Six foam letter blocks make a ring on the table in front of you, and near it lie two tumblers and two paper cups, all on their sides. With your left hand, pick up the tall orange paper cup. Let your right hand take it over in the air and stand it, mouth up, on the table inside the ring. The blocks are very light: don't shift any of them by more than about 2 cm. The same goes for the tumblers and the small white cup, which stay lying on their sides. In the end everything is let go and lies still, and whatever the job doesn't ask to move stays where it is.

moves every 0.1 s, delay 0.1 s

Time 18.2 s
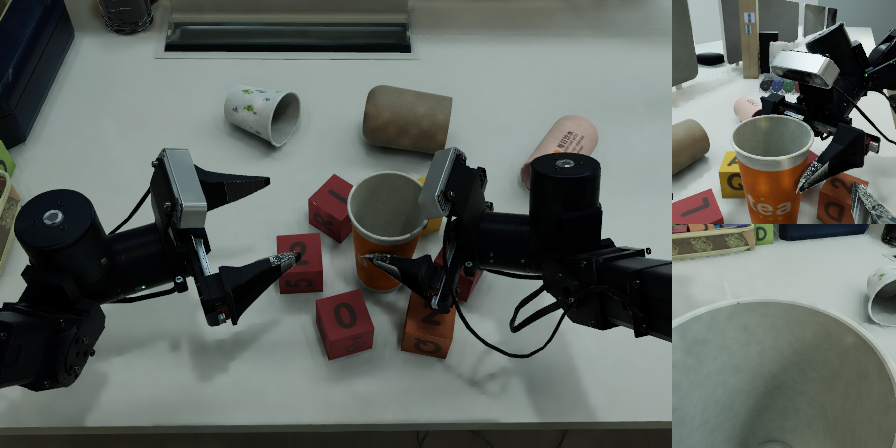C556 R516653352411531532534501594079 L492634342594500535535499406087

R500500497
R500500498
R500500498
R500500498
R500500498
R500500498
R501500498
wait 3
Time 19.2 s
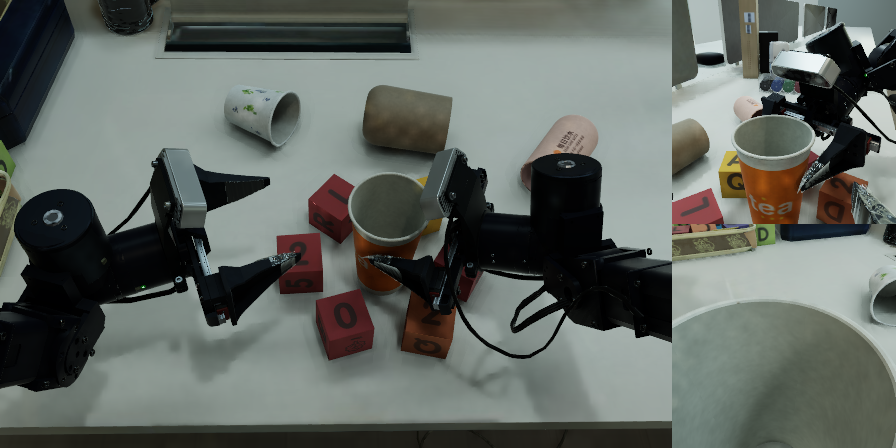C556 R516653351410531531534502594079 L492634342594500535535499406087

hold
R500500499500500500514
R500500499500500500509
R500500500501500500507
hold
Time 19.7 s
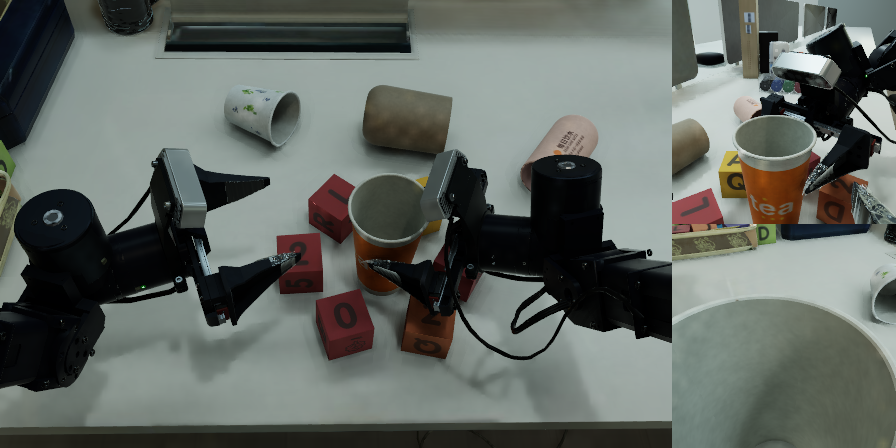C556 R516653351410531531534502594087 L492634342594500535535499406087

hold
hold
hold
R503500499
R506500498
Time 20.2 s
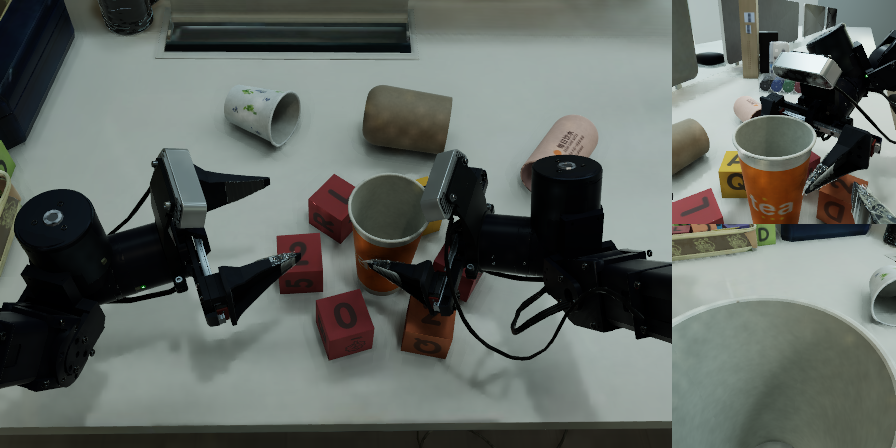C556 R516653351410531531534502594087 L492634342594500535535499406087

R517498493
R527497489
R539492484
R545487481
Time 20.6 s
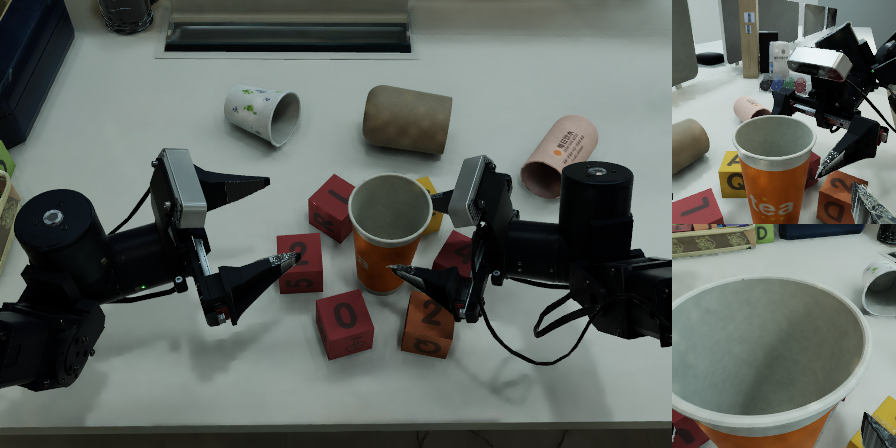C556 R526652348411531533535501594087 L492634342594500535535499406087

R542481481
R535480482
R522484487
R513488491
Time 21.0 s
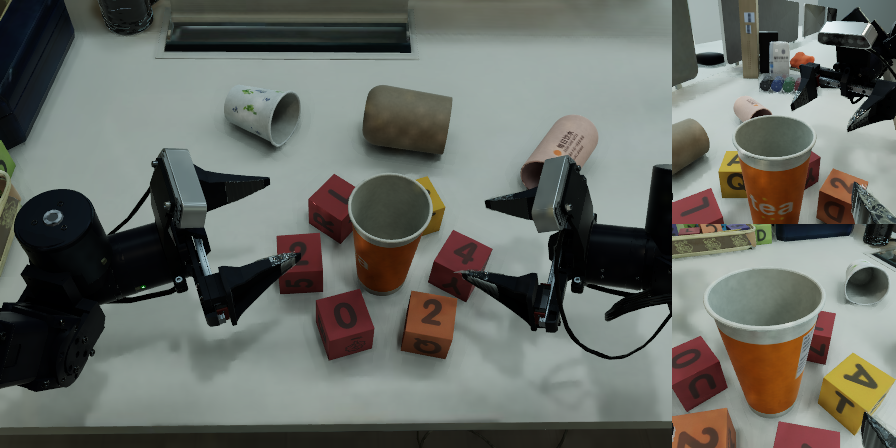C556 R541644343411531533535501594087 L492634342594500535535499406087

R505495494
R501497497
R499499499
hold
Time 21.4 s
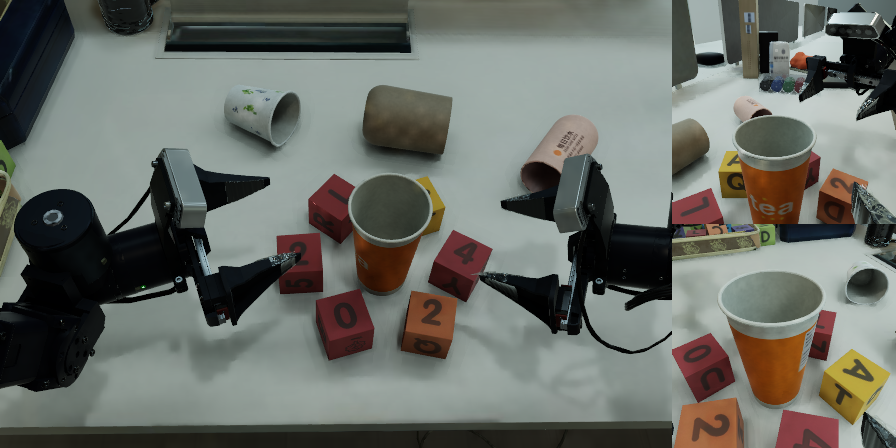C556 R542643342411531532534501594087 L492634342594500535535499406087

hold
hold
hold
hold
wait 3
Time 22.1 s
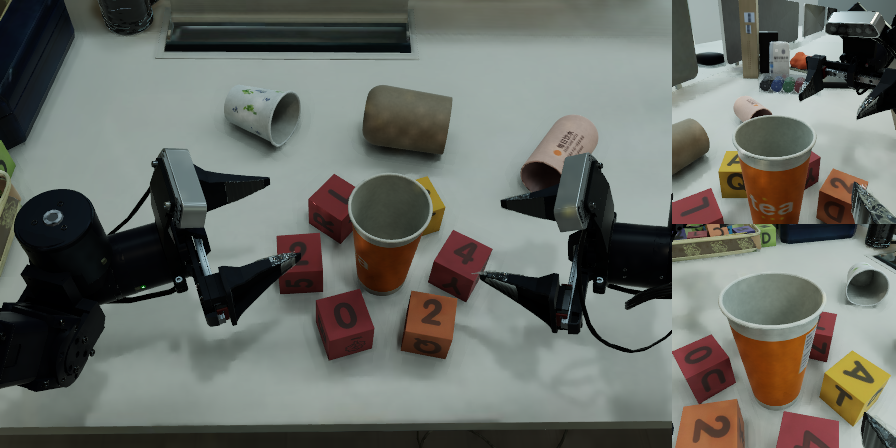C556 R542643342410531532534501594087 L492634342594500535535499406087

hold
hold
hold
hold
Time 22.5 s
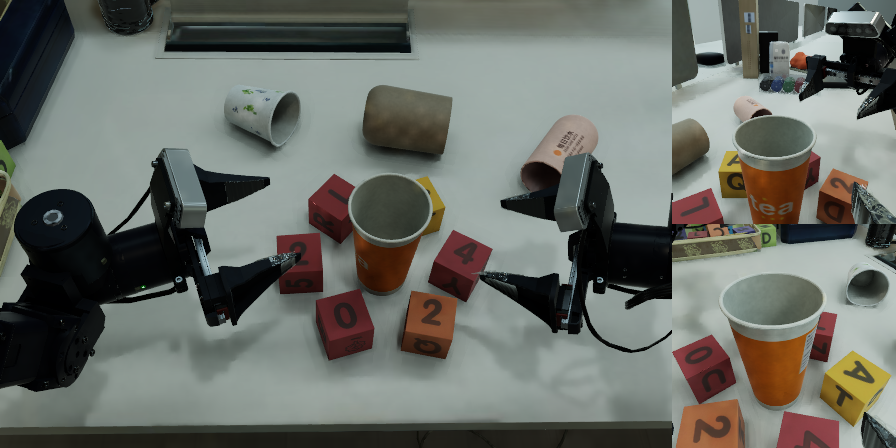C556 R542643342410531532534501594087 L492634342594500535535499406087

hold
hold
hold
hold
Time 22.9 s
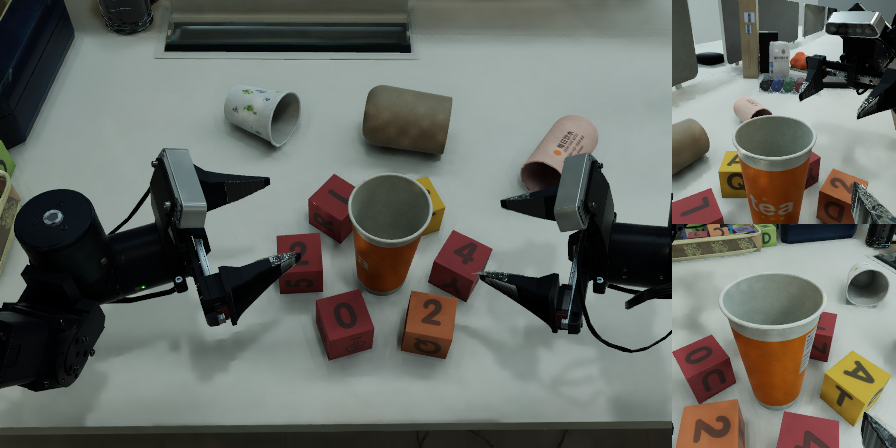C556 R542643342410531532534501594087 L492634342594500535535499406087

hold
hold
hold
hold
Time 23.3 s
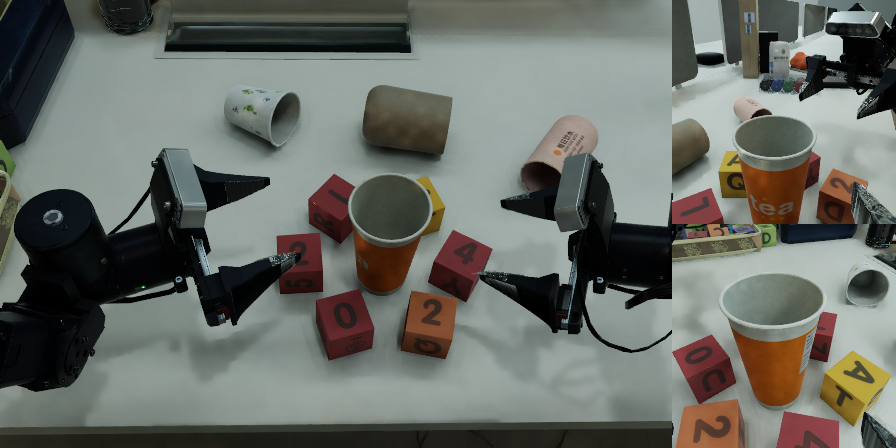C556 R542643342410531532534501594087 L492634342594500535535499406087

done
